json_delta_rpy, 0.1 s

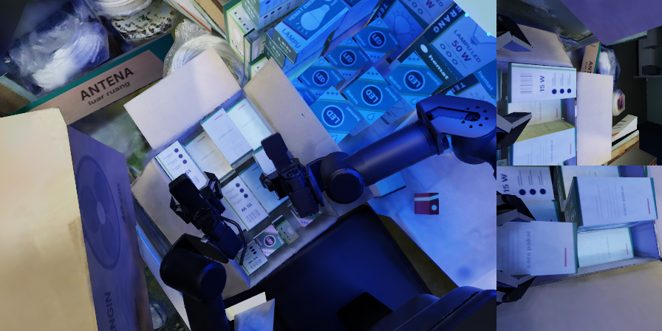R 416 17 88, 34 -3 -94, -9 -100 0, 66. L 497 221 160, 64 4 -77, 6 -100 0, 83. Camera 386 133 1175, 8 -5 -100, -55 -83 0

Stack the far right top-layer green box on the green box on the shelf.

{"right": {"position": {"x": -0.6, "y": -0.6, "z": 8.0}, "grip": 0.57}, "left": {"grip": 0.79}}
